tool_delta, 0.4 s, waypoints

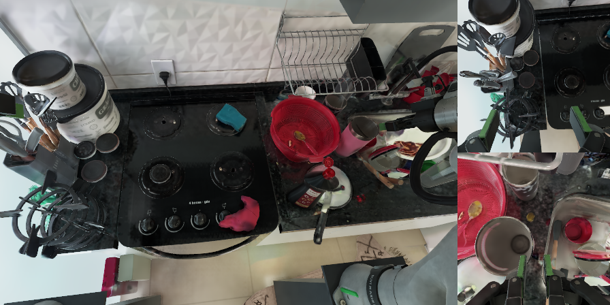R 536 593 433, -18 88 44, 94 3 34, 26. L -375 322 239, -5 87 48, 100 1 7, 91. Camera 790, 4 88 48, 100 -5 0

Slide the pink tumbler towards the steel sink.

R510498496501504499499 L500500500
